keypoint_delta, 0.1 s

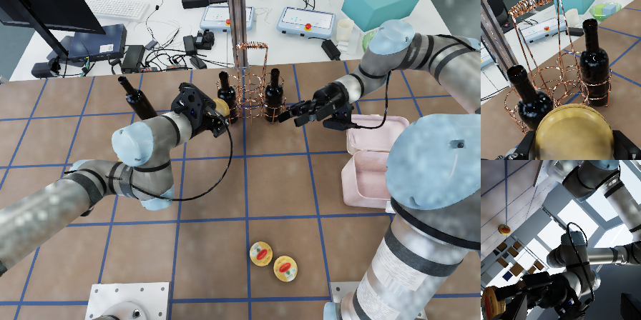R 94 502 335, -88 0 -48, 34 -71 -62, 88. L -95 542 408, 42 60 69, 75 20 -63, 72. Camera 789, -5 91 41, 100 5 0

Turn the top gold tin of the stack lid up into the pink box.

R500500500 L529501498502456525574462482
